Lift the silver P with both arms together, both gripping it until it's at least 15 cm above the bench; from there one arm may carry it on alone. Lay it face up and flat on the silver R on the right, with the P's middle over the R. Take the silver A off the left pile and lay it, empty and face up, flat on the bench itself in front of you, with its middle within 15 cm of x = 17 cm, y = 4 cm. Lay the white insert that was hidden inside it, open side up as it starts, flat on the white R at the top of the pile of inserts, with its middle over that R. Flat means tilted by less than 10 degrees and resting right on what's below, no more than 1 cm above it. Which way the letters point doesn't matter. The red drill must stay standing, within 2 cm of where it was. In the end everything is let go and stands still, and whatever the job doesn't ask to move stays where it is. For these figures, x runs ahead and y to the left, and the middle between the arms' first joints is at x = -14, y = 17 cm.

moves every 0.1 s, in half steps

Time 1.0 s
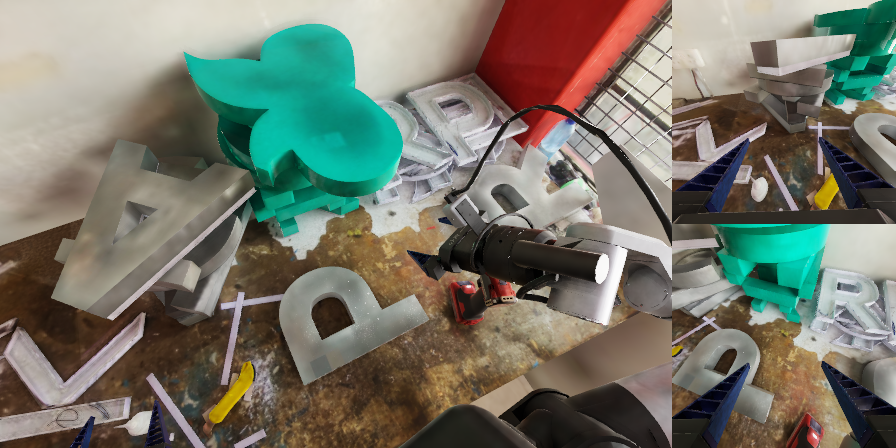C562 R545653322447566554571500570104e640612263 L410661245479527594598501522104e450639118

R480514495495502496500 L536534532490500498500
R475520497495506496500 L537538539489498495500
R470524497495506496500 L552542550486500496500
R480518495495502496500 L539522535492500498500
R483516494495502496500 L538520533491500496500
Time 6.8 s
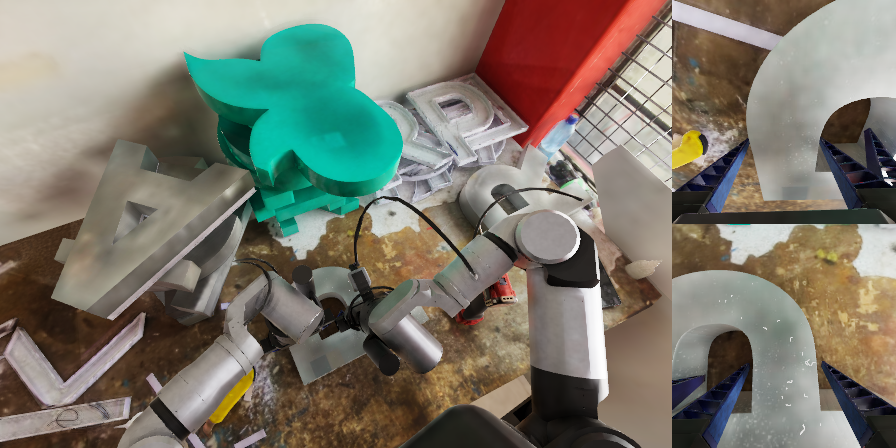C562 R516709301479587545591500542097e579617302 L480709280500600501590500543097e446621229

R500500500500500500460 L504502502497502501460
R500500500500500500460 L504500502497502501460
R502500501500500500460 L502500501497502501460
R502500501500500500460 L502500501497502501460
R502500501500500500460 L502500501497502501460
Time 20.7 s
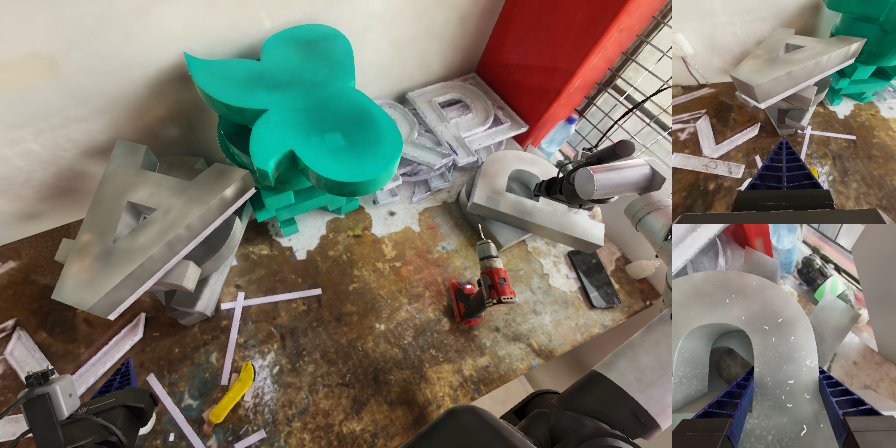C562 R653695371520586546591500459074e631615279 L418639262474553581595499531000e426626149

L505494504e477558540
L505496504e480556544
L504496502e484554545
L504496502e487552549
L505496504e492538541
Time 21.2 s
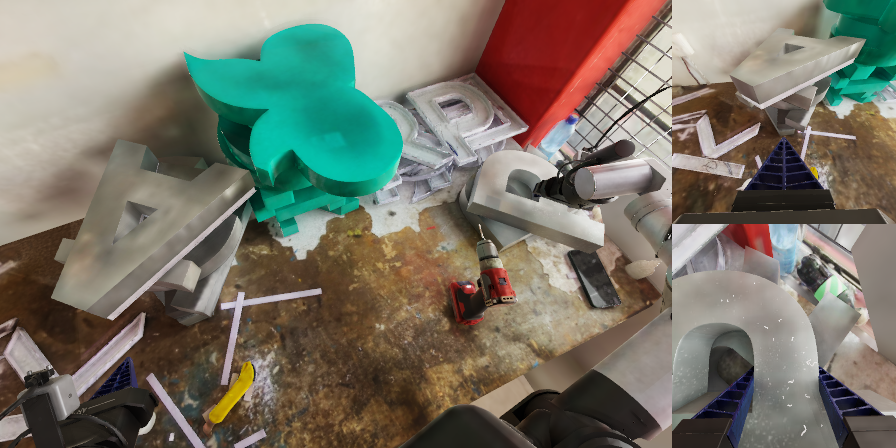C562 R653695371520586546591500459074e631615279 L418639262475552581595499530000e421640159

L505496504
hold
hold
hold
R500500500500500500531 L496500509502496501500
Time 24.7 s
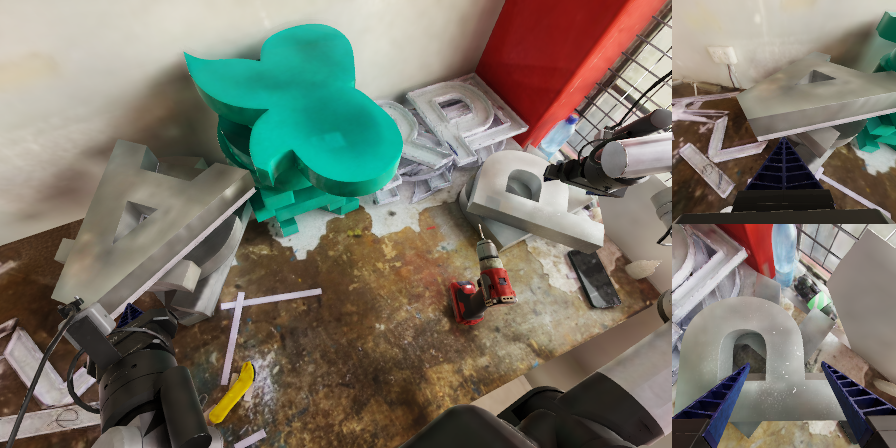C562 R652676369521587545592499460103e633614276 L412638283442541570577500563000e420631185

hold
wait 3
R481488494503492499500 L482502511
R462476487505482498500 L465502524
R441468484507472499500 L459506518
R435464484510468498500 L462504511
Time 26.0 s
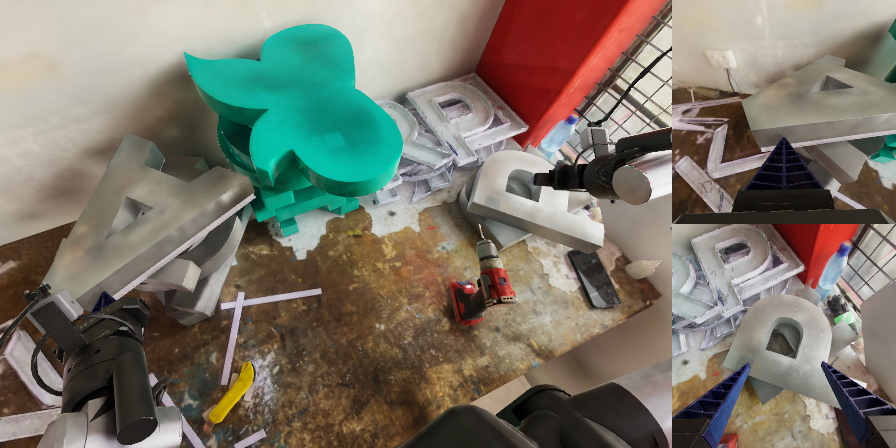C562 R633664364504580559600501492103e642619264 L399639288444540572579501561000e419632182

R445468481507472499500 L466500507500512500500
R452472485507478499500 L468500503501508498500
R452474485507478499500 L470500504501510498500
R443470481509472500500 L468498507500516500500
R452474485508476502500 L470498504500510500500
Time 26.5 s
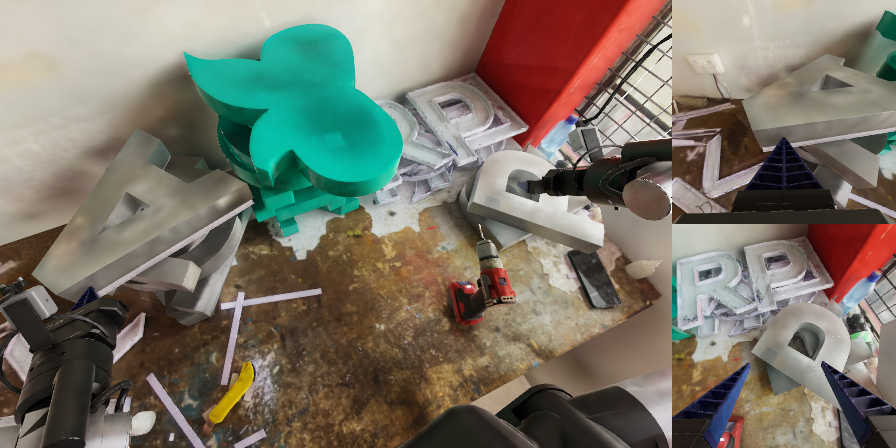C562 R619656360489575565599501516103e645622259 L392639291454541579586501550000e419632176

R455474484506476501500 L469498506501510498500
R445468481508472502500 L468498512502516501500
R454472486506478501500 L468498507503512499500
R455474484506478501500 L470500508501510498500
R443468481508472502500 L468498512500512500500
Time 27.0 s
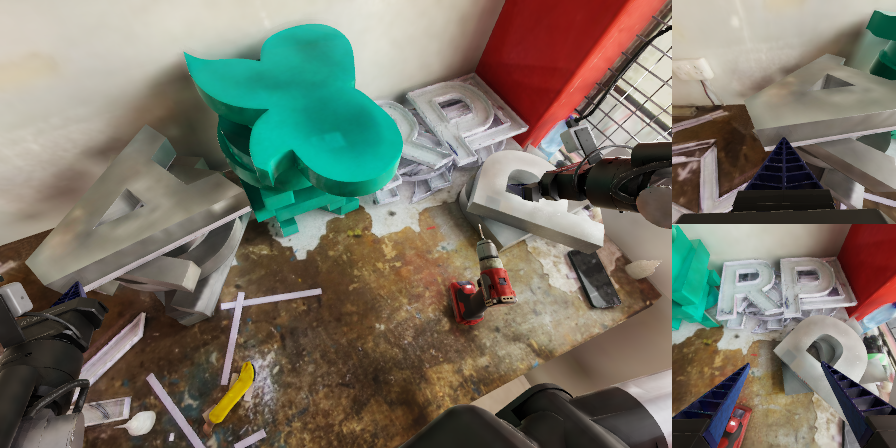C562 R607648356473571565593500537103e646623258 L385639293464541584592501539000e419633176

R455472484507478503500 L474496510501510498500
R456474485507478503500 L473496512
R446470480507472503500 L470496517
R455474484505478502500 L475498515
R460476486505482502500 L475498517
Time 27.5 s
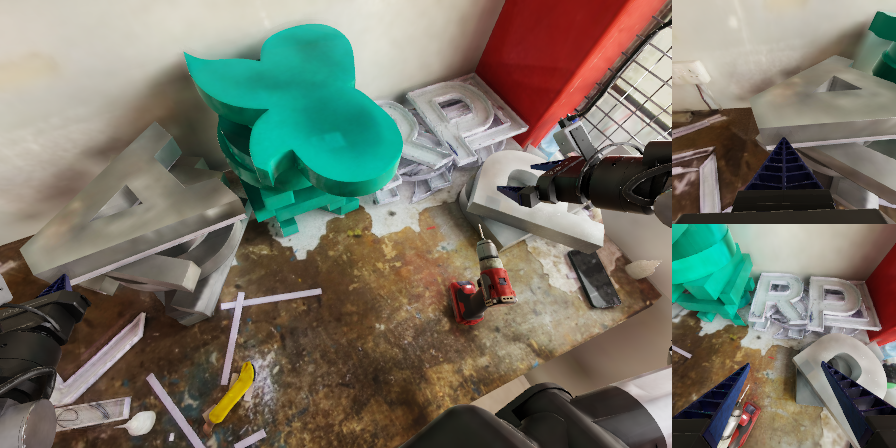C562 R595641352458566563583501555103e646625259 L378639297467541585593500536000e419634181

R456474485505478502500 L470498523
R471484491504486500500e497490501 L484486501
R492496498e499490497 L502472477
R500504500 L506444483
L504432500
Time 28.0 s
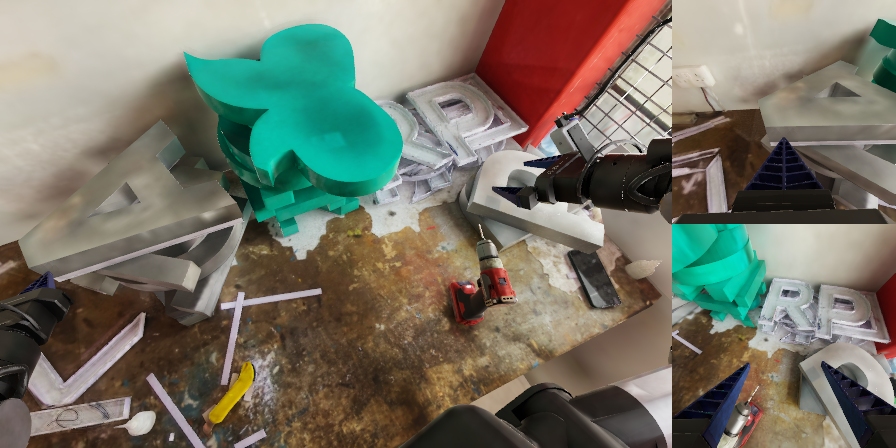C562 R590638350453564561579500561103e645624259 L376632296467542585593500536000e420631184

L506422507
L520452529502494501500
L534476551501488503500
L549492562498490504500
L547492561499490502540
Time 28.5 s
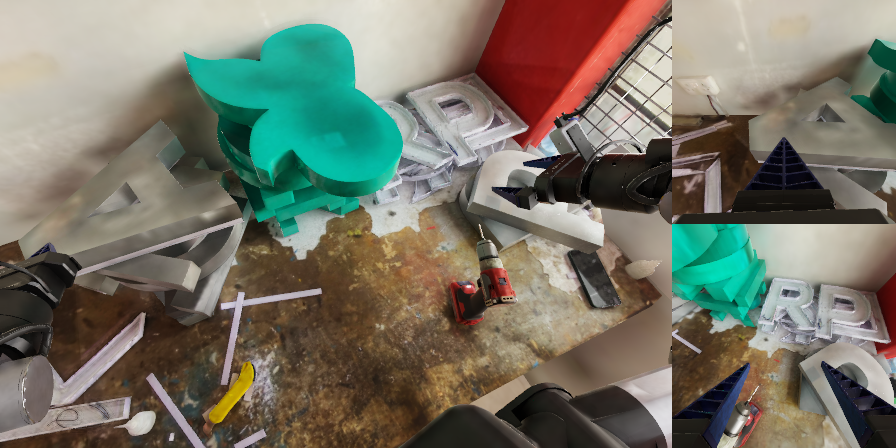C562 R590638350453564561579500561103e645624259 L381623304460541582590501543000e422627194

L545500560499490502540
L543504559499490502540
L527502537500494500540
L527500537500494500540
L529500546499488502531
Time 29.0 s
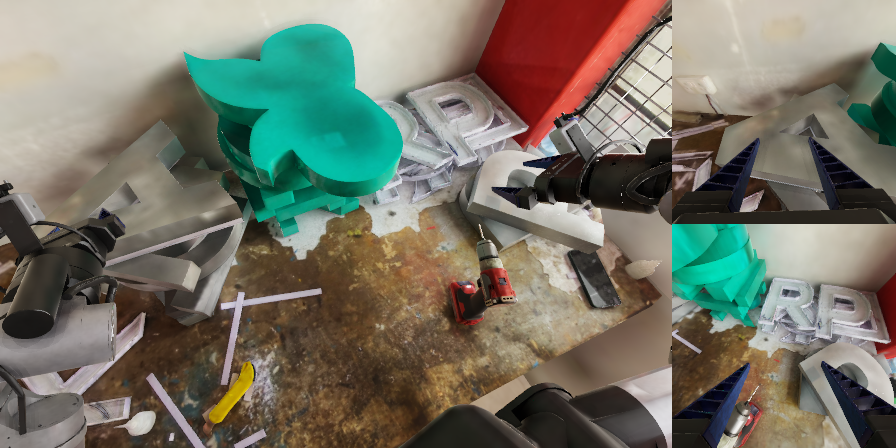C562 R590638350453564561579500561103e645623259 L389623317452541578586501552074e427625207

L549504562499490502515
L527502537500494500500
L524502535498492499500
L524502539500488500500
L537502545499494502500
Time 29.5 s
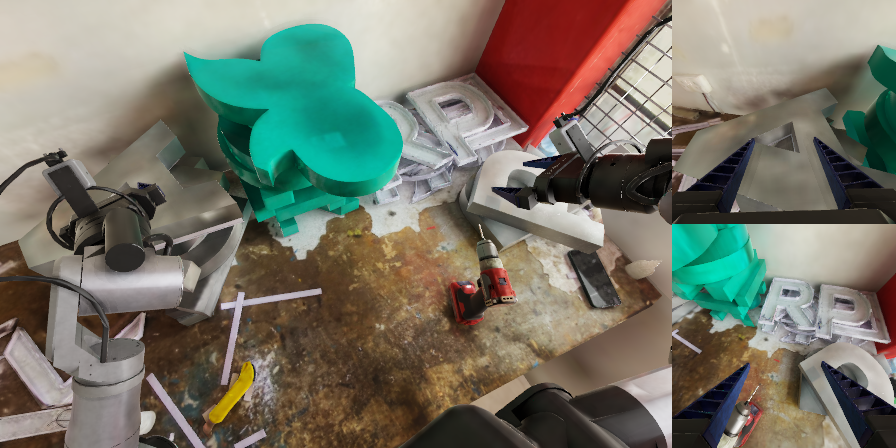C562 R590638350453564561579500561103e645623259 L399624329446541574581502558088e437623221

L520502533499494502500
L513500524500494500500
L511500518
L510498516500496500500
L510500516
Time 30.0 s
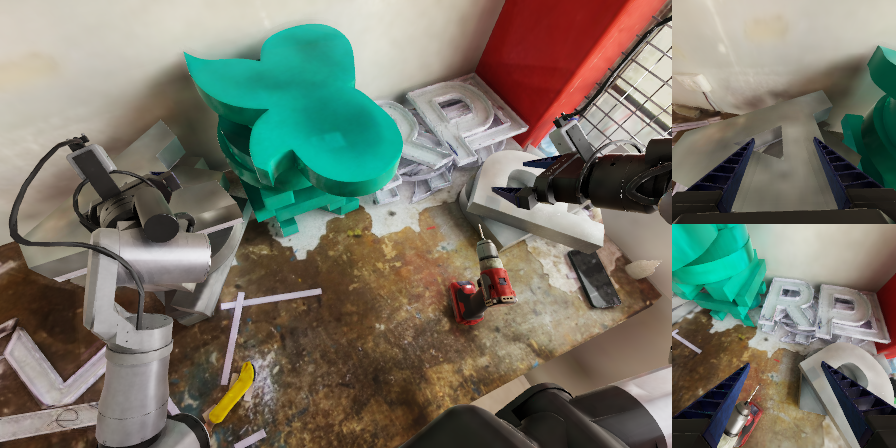C562 R590638350453564561579500561103e645623259 L403625336442541571578503562088e445621228

L509500513500498500500
L505500509
L507500510500498500500
L507500510
L507500510500498500500
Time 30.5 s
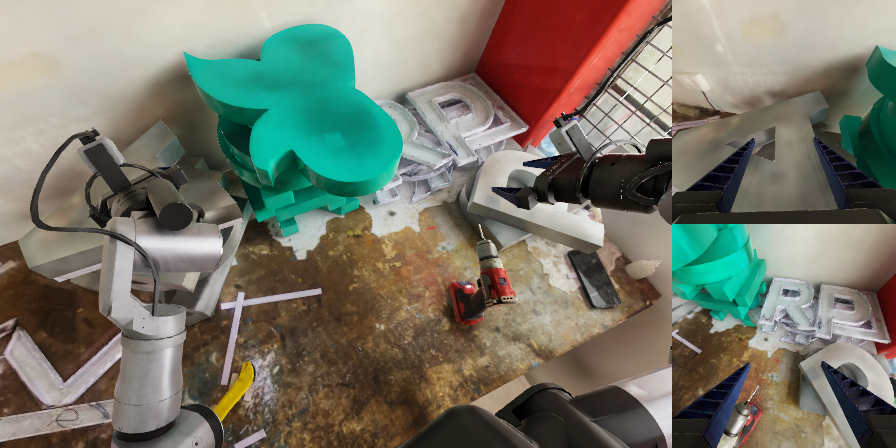C562 R590638350453564561579500561103e645623259 L405625338441541569577503564088e449620231

L505498509
L502498505
hold
hold
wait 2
L499516517
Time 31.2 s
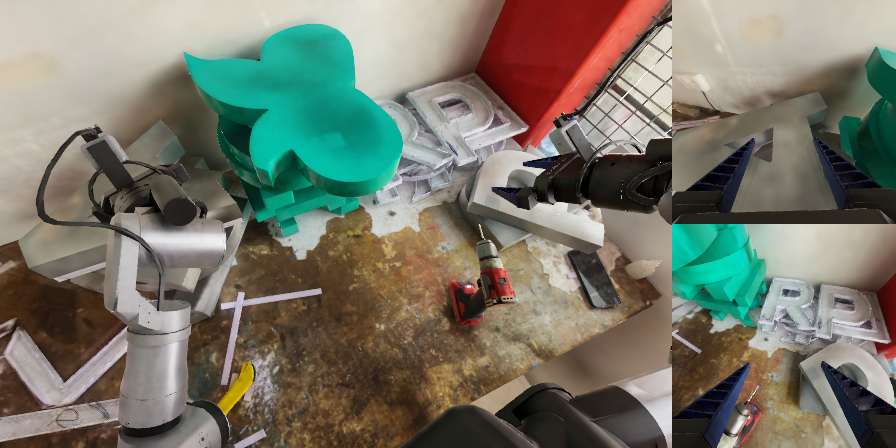C562 R590638350453564561579500561103e645623259 L406625339441541569577503564088e451619232

L498530532
L500528524
L494524513
L494526513500502500500
L499530513
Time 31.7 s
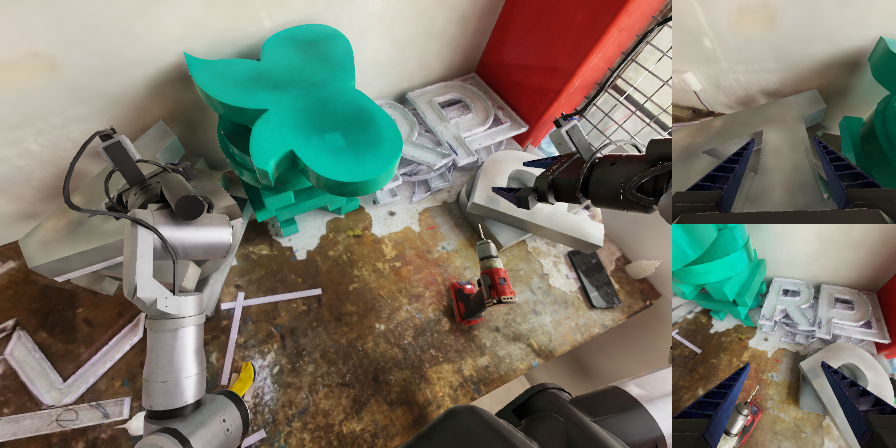C562 R590638350453564561579500561103e645623259 L405631345441541570577503563088e457621236

L497526507
L498520508
L498518504
L499514502
L498514499
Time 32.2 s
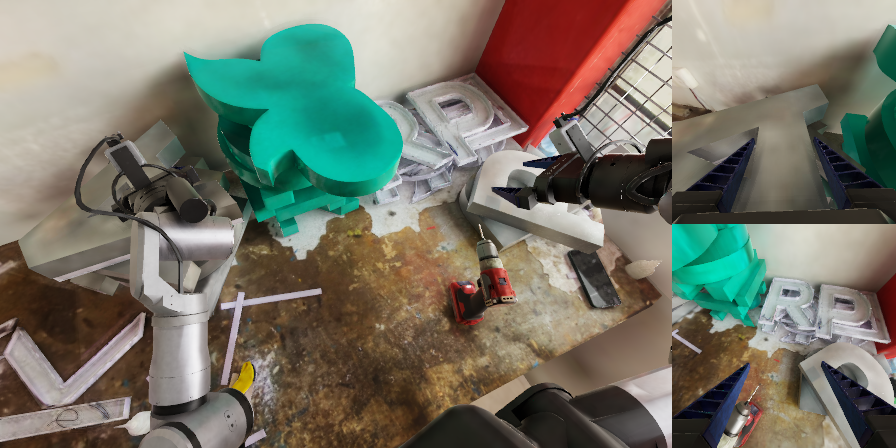C562 R590639350453564561579500561103e645623259 L405635347441541570578503563088e458622237

L498514499
L498516499
L500514500
L500512500500500500460
L500510500500500500460
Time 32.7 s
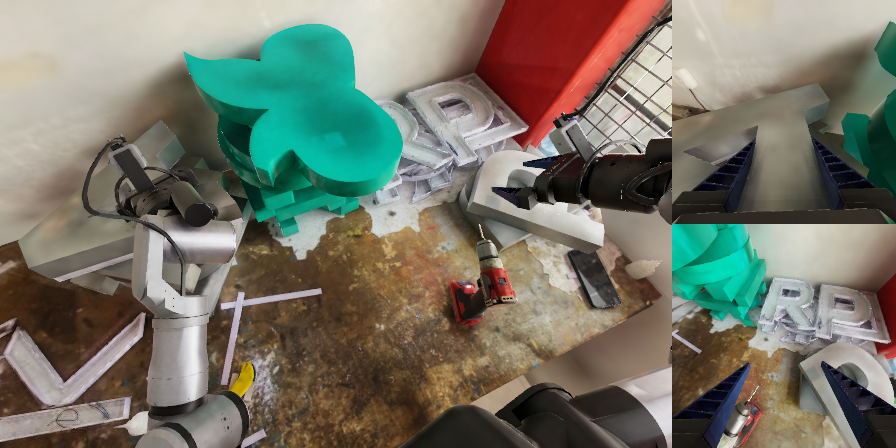C562 R590639350453564561579500561103e645623259 L405637347441540570578503563079e456624236

L500510500499500497460
L500510500499500497460
L501510498499498497460
L501510498
L501510498
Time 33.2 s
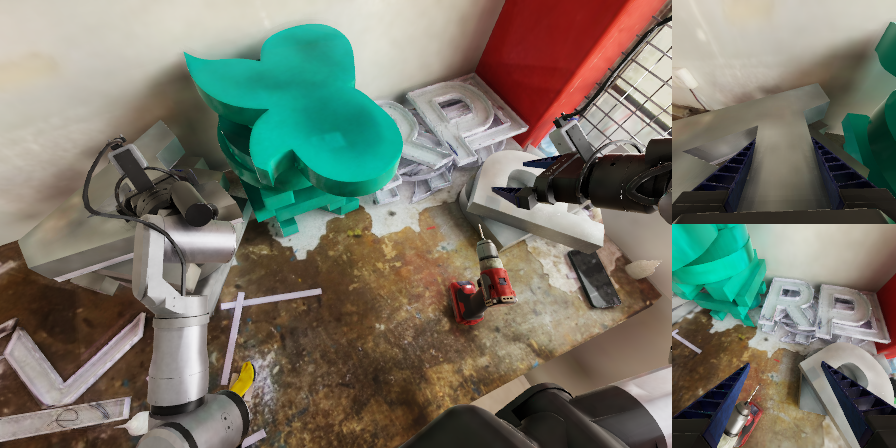C562 R590639350453564561579500561103e645623259 L404637347441540570577503563079e456624236

L501510498
L501510498
L501510498
L501510498
L501510498
L501510498
L501488498501500498490
L501466498
L501444498508500502490
L504430502515500505490e483490488
L502460501509500504490
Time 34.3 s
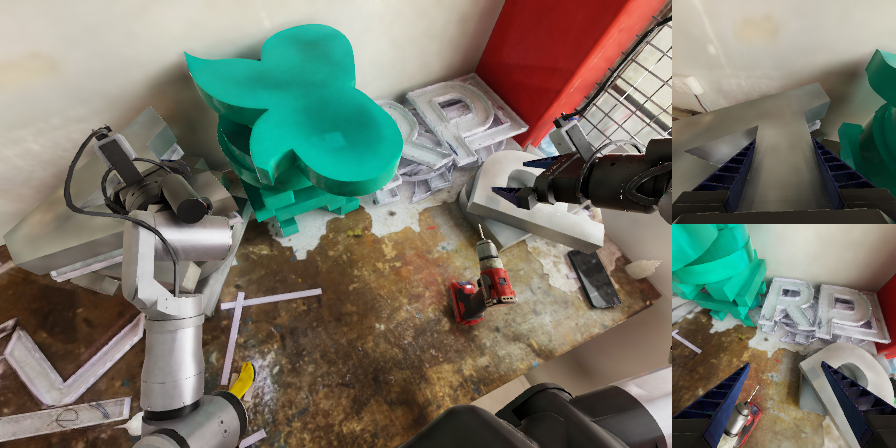C562 R590639350453564561579500561103e645623259 L404628346440536572577501564079e456621235

L504486502
L502494501
L502494501
L502494501
L502494501
L502494501
L500494500
L500494500
L500494500
L500494500
L500494500
L500496500
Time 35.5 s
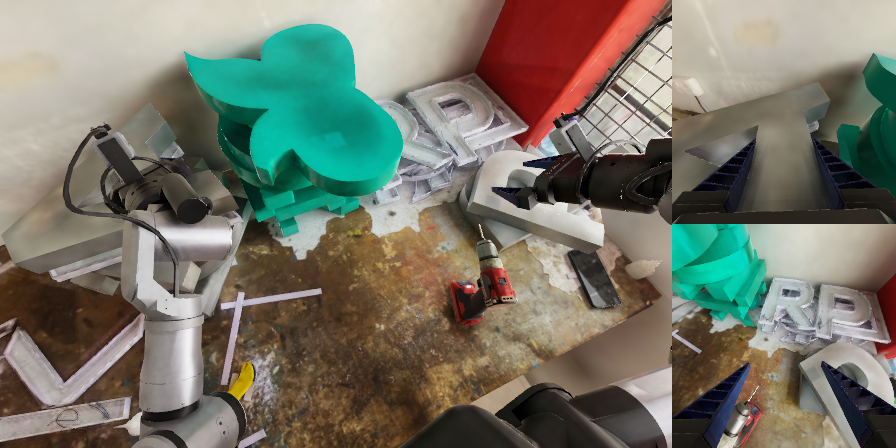C562 R590639350453564561579500561103e645623259 L405627346440535572577500564079e454621234

hold
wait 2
L511498476500508500490
L520496452500516500490
L526494439501520503490
L536494440502522501490
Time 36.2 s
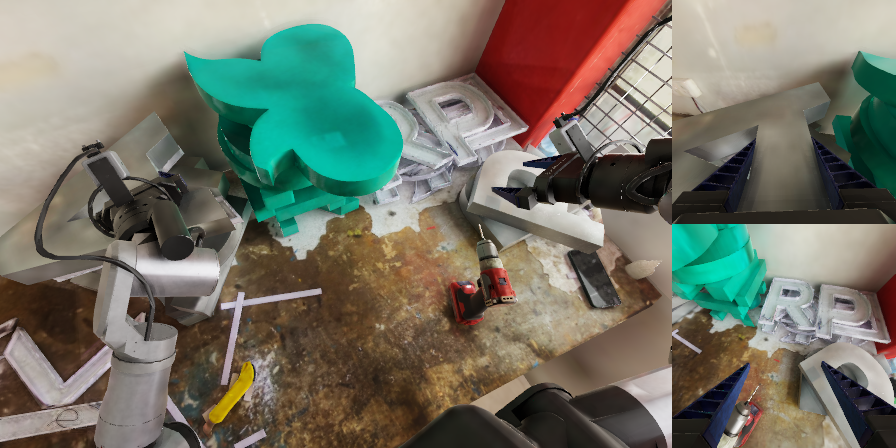C562 R590639350453564561579500561103e645623259 L407626338446535577582500557079e441625225

L535494437500522500490
L522496462500512500490
L522496462499512502490
L529498447500518500490
L526490433502520501490
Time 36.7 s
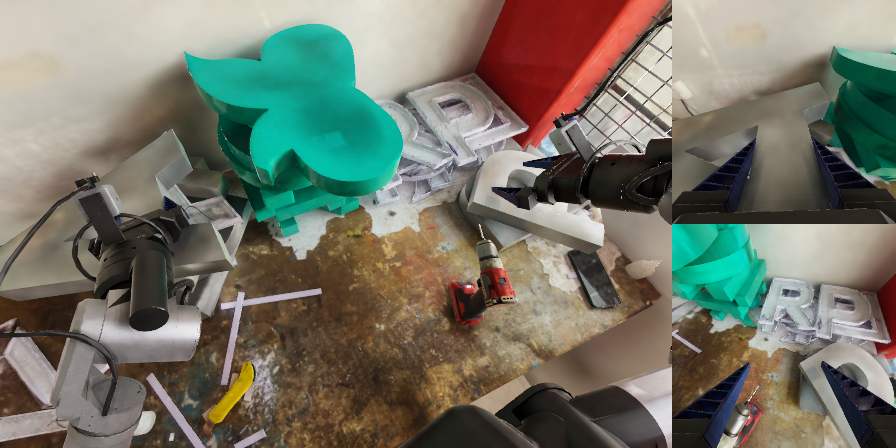C562 R590639350453564561579500561103e645623259 L413625324458535584589500545079e429628211

L520494461502514501490
L524494462502514501490
L533498447500518500490
L532492435499520502490
L522494462500514500490
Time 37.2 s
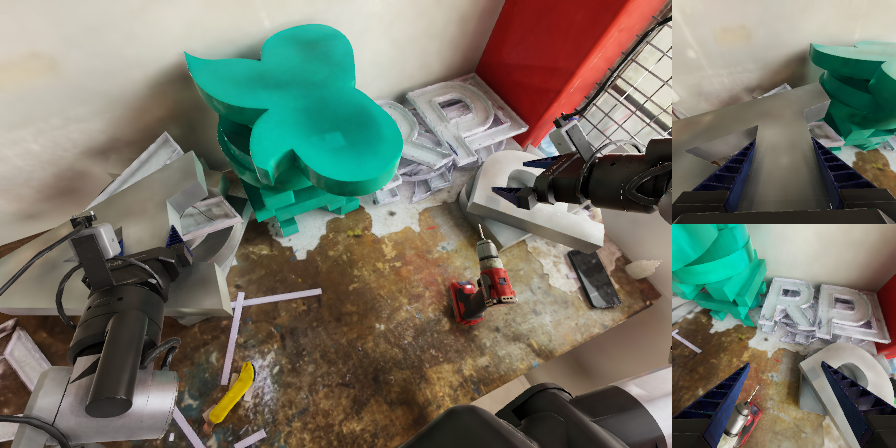C562 R590639350453564561579500561103e645623259 L420624310471535589595501531079e422629195

L522494462502514501490e490508460
L535496448500518500490e487508446
L537492438502520501490
L524492462502514501490
L526496463500514500490
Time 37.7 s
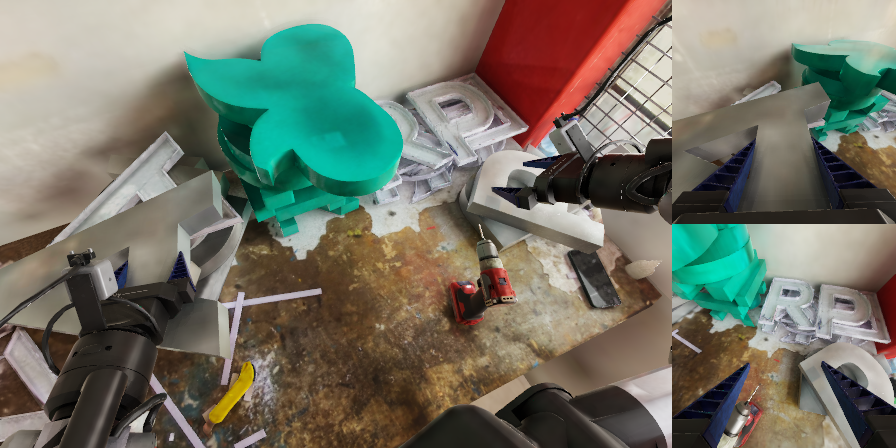C562 R590639350453564561579500561103e645623259 L428623298485535592599501516079e420629181

L541498453501520498490
L545494446502520501490
L527496466500512500490
L534496469502514501490
L549498461503520499490
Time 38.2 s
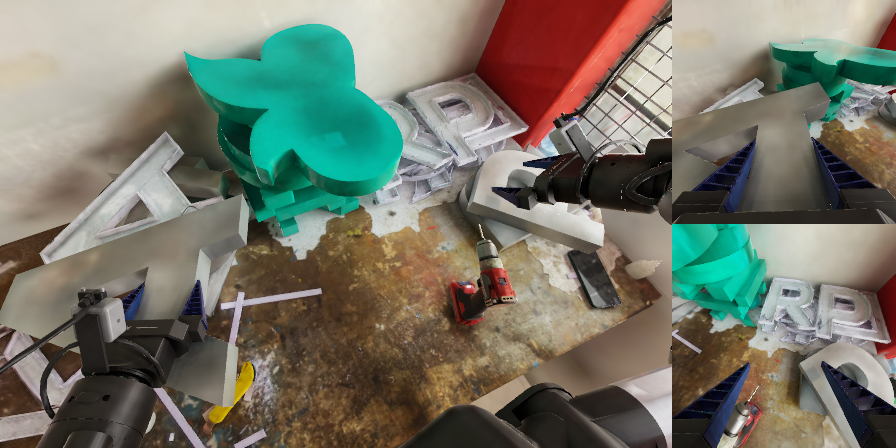C562 R590639350453564561579500561103e645623259 L438623287500535594600501500079e420628169

L556498455500522500490
L532498473500514500490
L537498477503514499490e501516489
L555502470501520498490
L566502466500522500490
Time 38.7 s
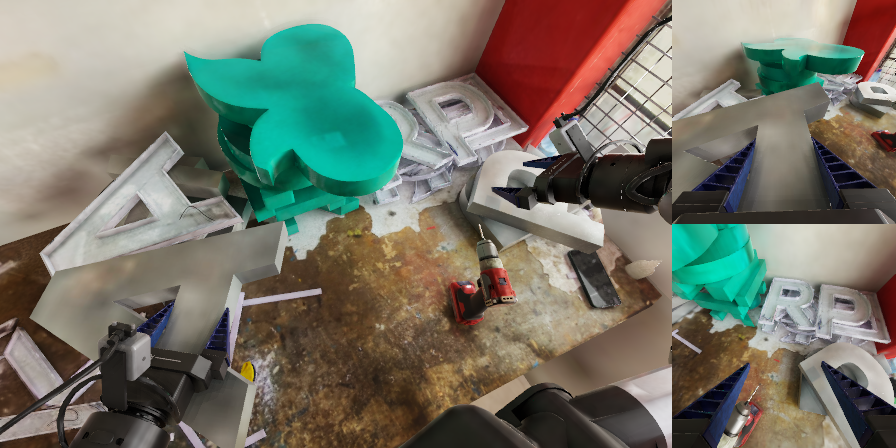C562 R590639350453564561579500561103e645623259 L450623279514535593599501485079e421630163

L538498480500514500490
L541502483501514498490
L556506479501518498490
L571508475503524499490
L542504484503516499490
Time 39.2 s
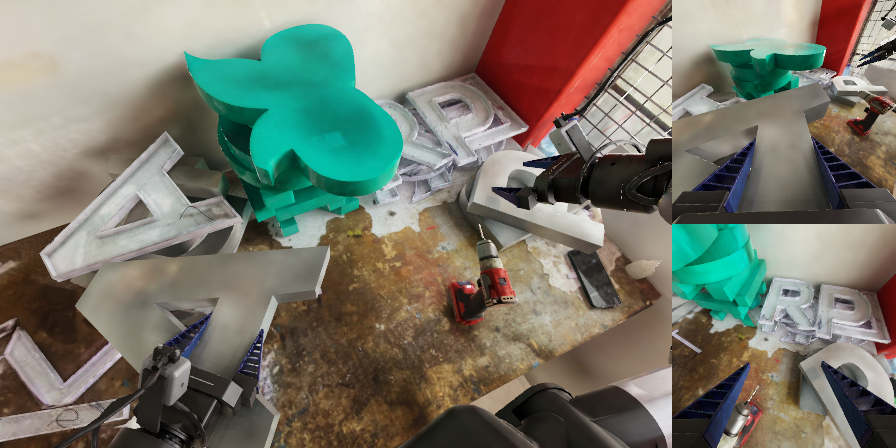C562 R590639350453564561579500561103e645623259 L465625273530535589595502468079e420634163

L543508489501514498490
L559514487500518500490
L573518485500524500490
L546510490501516498490
L543514493501516498490
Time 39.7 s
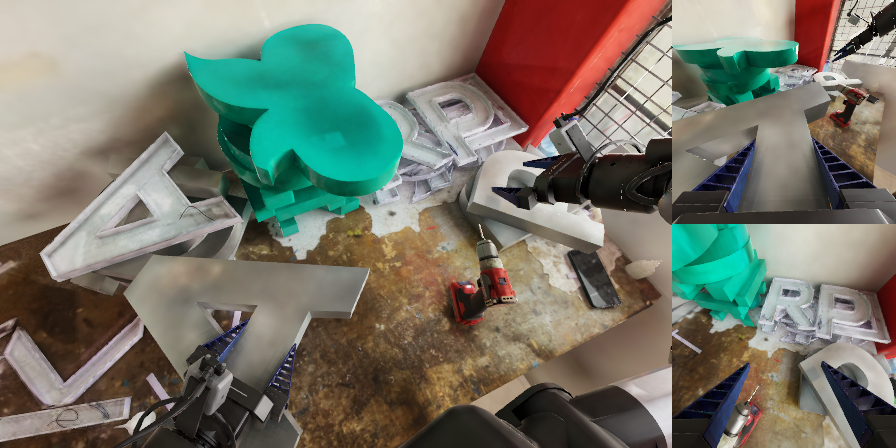C562 R590639350453564561579500561103e645623259 L477629270542535584589502454079e420638166

L556524493501520498490
L569530490499524497490
L545518494501516498490
L539522496501514498490
L550536496501520498490
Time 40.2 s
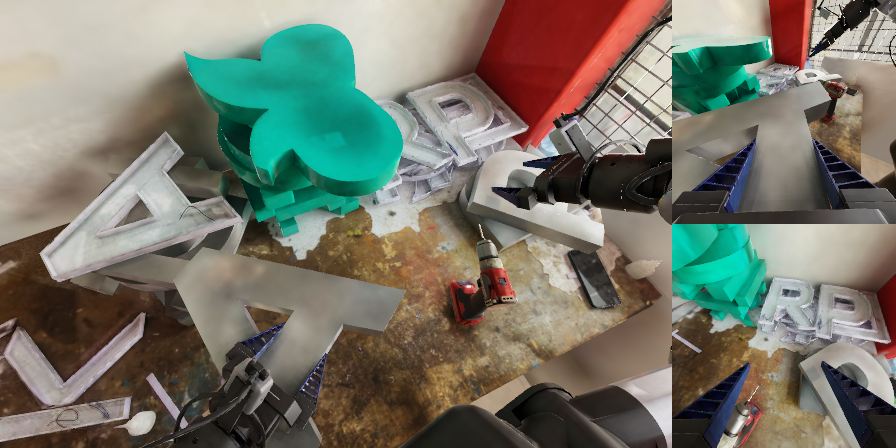C562 R590639350453564561579500561103e645623259 L490636269555535576580502440079e420643170

L560546494499524497490
L538526498499516497490
L534528498501516498490
L541542501501520498490
L548556500497522497490
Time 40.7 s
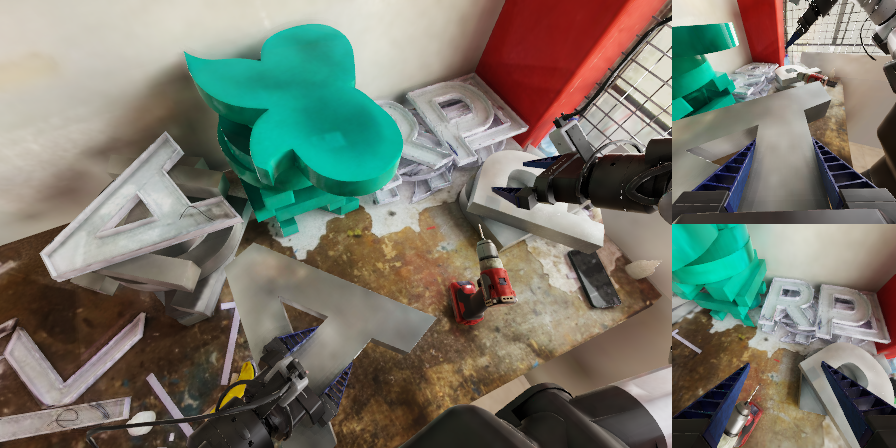C562 R590639350453564561579500561103e645623259 L501647268568535565568503427078e421652177

L530534501499514497490
L528534502499514497490
L533548504499518497490
L540562503497522497490
L525540503499514497490e517540521
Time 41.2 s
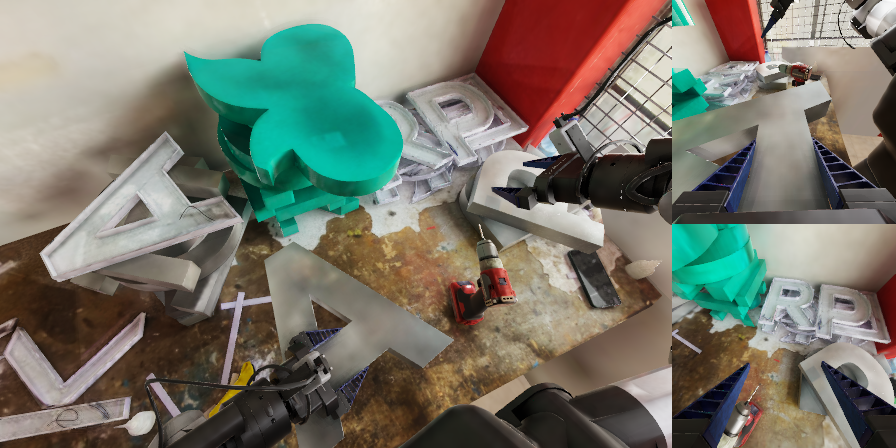C562 R590639350453564561579500561103e645623259 L509657268577535554556503418078e424661182

L524540505497512497490
L531550505499518497490
L538564504496522498490
L523540502497514497490
L523540504497514497490
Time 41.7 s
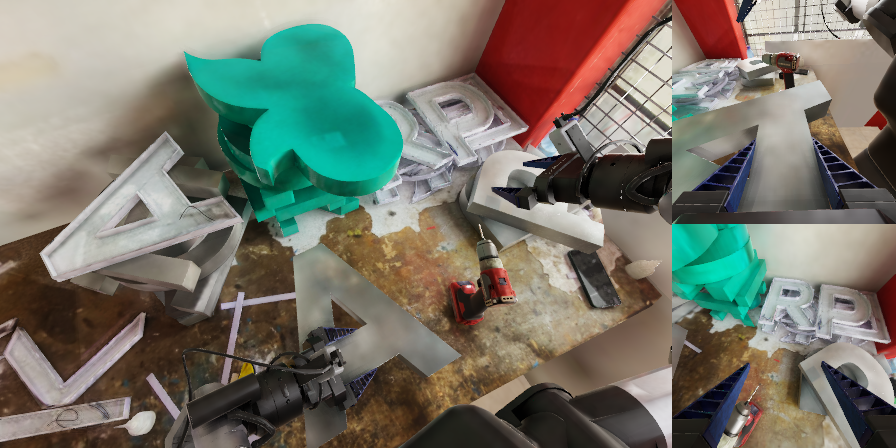C562 R590639350453564561579500561103e645623259 L516670269584535542543503410078e429670188

L529554504499518497490
L535566505496520498490
L523540504497512497490
L521538503497512497490
L525554503499518497490
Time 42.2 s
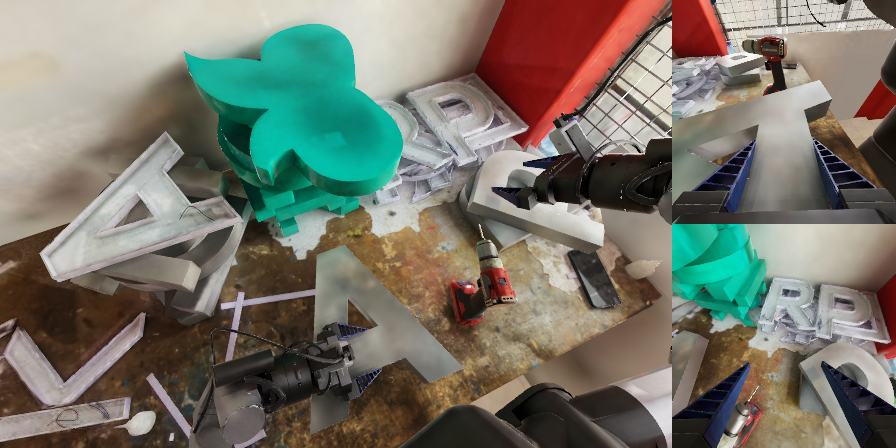C562 R590639350453564561579500561103e645623259 L521682270589535531532503405078e434676192

L528566502496518498490
L518540504497510497490e532530517
L513534501499506497490e530530507
L507534503499504497490
L506536501
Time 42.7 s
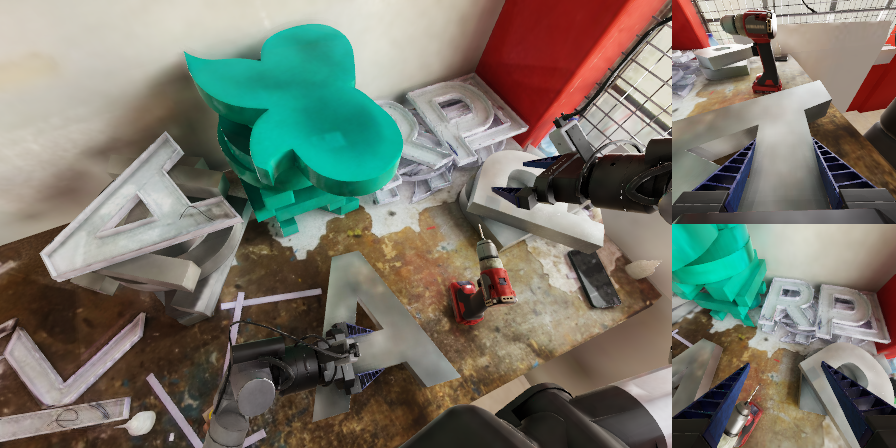C562 R590639350453564561579500561103e645623259 L525695271591535522522503403078e441683196

L507530499499504497490
L507524499e524524500
L507512499e524522500
L504506500
L503508499
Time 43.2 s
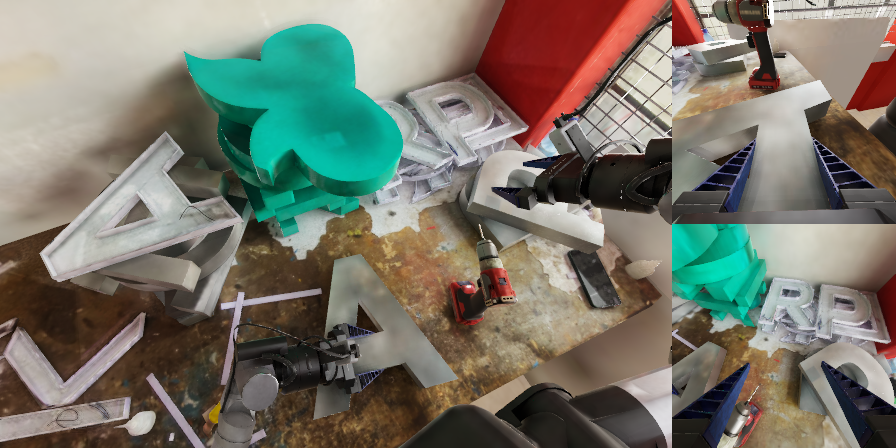C562 R590639350453564561579500561103e645623259 L526701271591535520521503402078e445687195

L503510499
L505508498
L505508498e520516500
L505508498e522518499
L504506500
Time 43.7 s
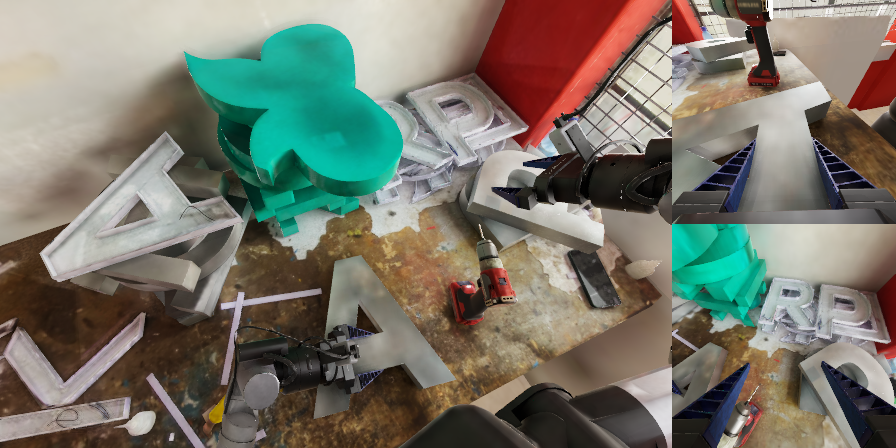C562 R590639350453564561579500561103e645623259 L526703271592535520521503402078e448689194

L503504499
L503504499
L503504499
L503504499
L503504499
L501504498
L501504498
L501504498
L503504499
L501504498
L501504498
L501504498
L501504498498500499514
L501504498498500499513
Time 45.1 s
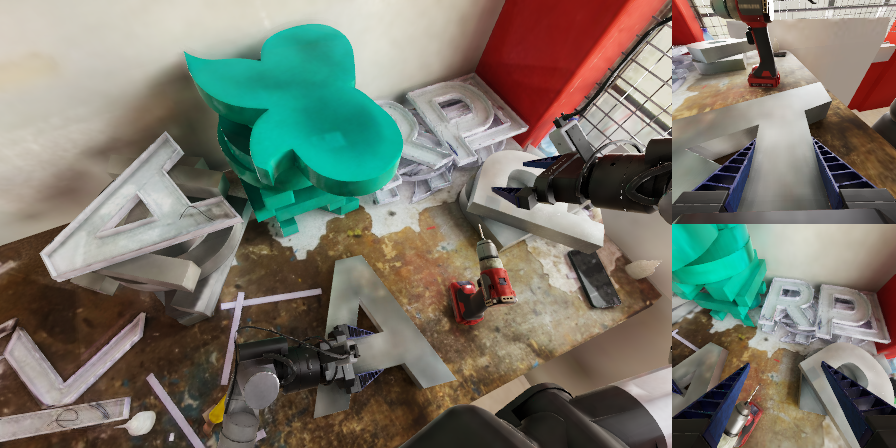C562 R590639350453564561579500561103e645623259 L526703271592534520521503402083e448689195

L501504498498500499511
L501504498
L501504498
L501504498
L501478498
L501452498
L479426512504490502500
